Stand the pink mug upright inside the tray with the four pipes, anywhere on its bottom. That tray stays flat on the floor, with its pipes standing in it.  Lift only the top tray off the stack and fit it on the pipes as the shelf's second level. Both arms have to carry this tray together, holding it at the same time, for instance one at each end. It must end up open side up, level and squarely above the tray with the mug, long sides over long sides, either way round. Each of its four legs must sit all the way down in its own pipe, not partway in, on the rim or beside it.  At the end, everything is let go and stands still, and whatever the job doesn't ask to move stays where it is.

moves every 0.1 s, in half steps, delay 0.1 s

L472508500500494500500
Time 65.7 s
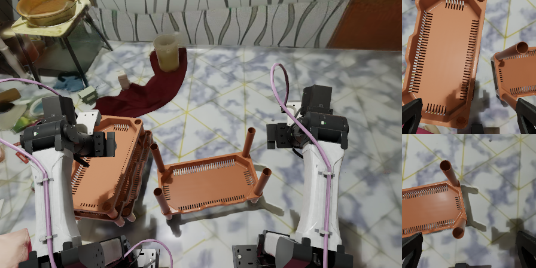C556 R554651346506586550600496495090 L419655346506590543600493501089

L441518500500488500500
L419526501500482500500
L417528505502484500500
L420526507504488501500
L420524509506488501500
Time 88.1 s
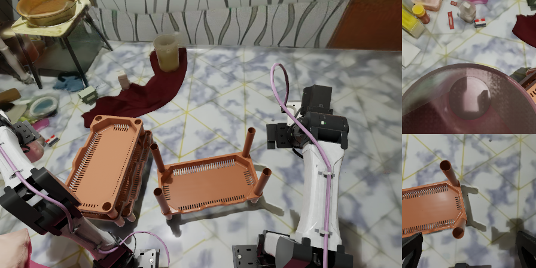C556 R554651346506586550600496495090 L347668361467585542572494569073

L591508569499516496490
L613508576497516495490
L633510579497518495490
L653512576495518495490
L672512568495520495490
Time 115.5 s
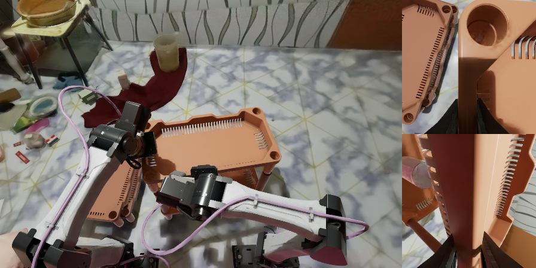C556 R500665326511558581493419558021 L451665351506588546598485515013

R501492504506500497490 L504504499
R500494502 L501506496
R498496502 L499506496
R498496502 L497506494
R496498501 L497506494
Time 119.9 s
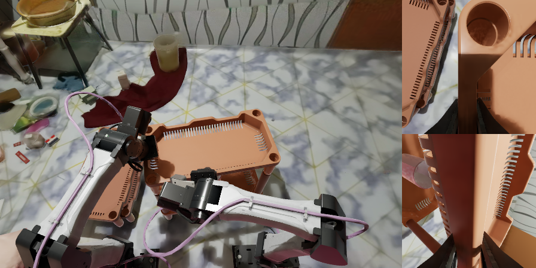C556 R501670326512557582491419558021 L451671351508590543597484516013

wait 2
R504502501 L500502500
R504504501500500498490 L500504500
R504508501 L502508500
R504508501 L502510500
R506512501 L502514500
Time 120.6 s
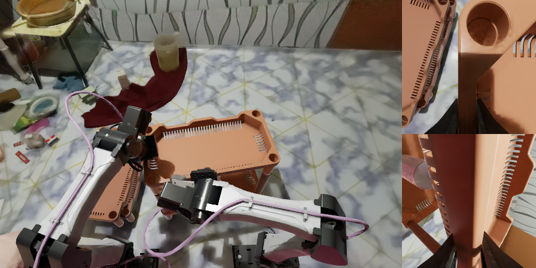C556 R500670326511557582491419558021 L451672351507590543597484516013

R506516501 L502520500
R506520501 L502524500
R504524501 L500526498
R500520500 L498520498
R500520500 L498520498
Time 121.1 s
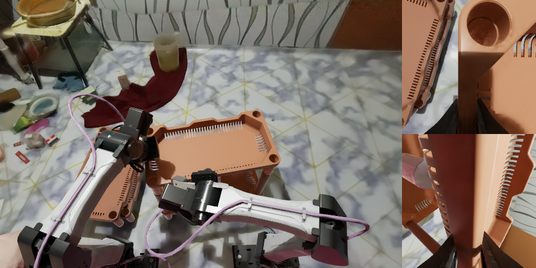C556 R501673326512556582490418557021 L452674351508590542597484516013

R502516500 L500518500
R502514500 L500516500
R502514500 L500516500
R500518500 L498520500
R502518500 L498520500
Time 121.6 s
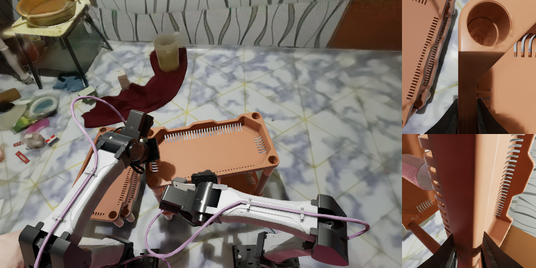C556 R501675326512556582490418557021 L451676351508590542597484517013

R500500500500500500490 L500500500500500500490
hold
hold
hold
hold
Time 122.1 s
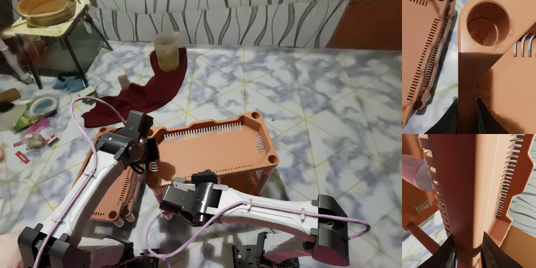C556 R501675326511555583490418556021 L451676351508590543597483517013

R500500500500500500536 L500502500500500500528
R500500500500500500536 L500500500500500500528
R500502498498500498529 L500500500502500500522
R507512491491498493500 L500494502
R510514489489496490500 L499492504506504501500
R510514489489496490500 L499494504506504501500
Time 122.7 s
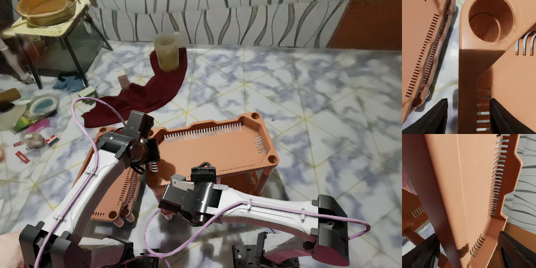C556 R500673328511552585495415552055 L451677350508591541597483518039

R507514491489496492500 L499494504506502501500
R502498474491496493500 L499474494
R498480459495498495500 L498456482
R493448449 L497428465
R499428449 L492406453
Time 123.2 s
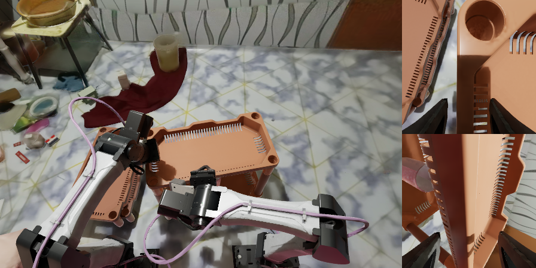C556 R499671323509554583491417555055 L452673349509590543597482517039

R513448467499506496500 L489430460
R522476485499508492500 L484468468495496505500
R527502496499508490500 L485502478491496507500
R516506500499506492500 L488510486491496507500
R508506501 L491506493493496505500
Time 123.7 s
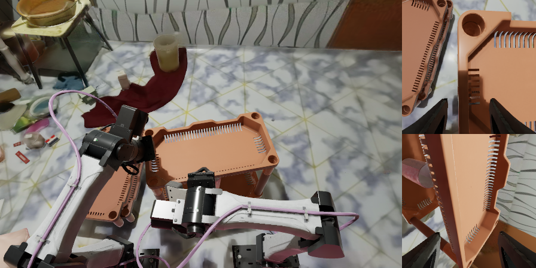C556 R498662318509555583492417556055 L452662345511589545597481515039

R504506501 L492504497495496503500
R502504500 L494502499
L496500501
hold
hold
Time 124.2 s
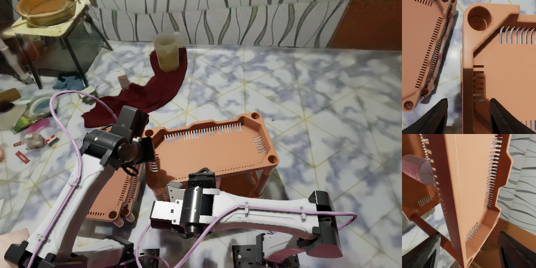C556 R499663318511555583491418556055 L451663344509590543597483516039

hold
hold
hold
hold
hold
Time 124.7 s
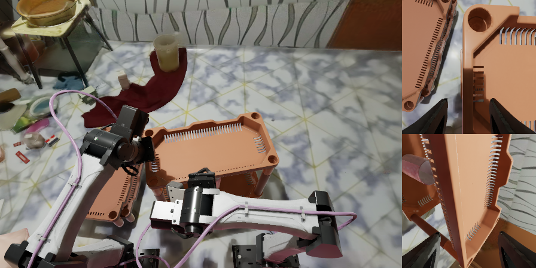C556 R499663318511555583491418556055 L451663344508590543597483516039

hold
hold
hold
hold
hold
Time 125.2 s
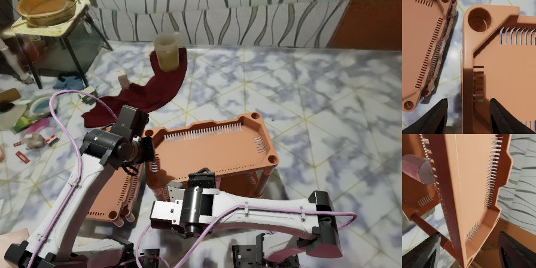C556 R499663318511555583491418556055 L451663344508590543597483516039

hold
hold
hold
hold
hold
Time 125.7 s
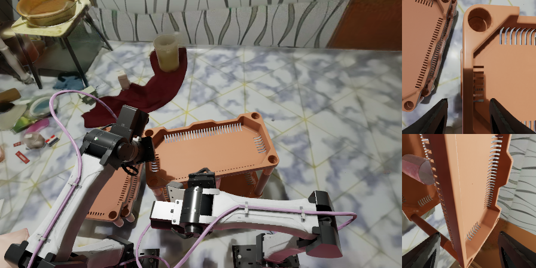C556 R499663318511555583491418556055 L451663344508590543597483516039

done
